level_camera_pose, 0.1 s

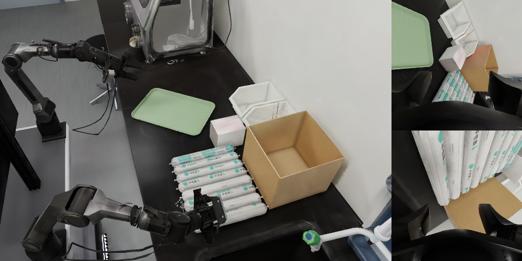R 62 894 531, 51 62 60, -25 -56 79, 68. L -237 709 1064, 87 48 6, 47 -82 -34, 75. Camera 1039, 0 70 71, 100 0 0
R516724383551562560475444579068 L441677516587548506547418466075

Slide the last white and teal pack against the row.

R509718379551561560476443579068 L441677516587548506547419466075
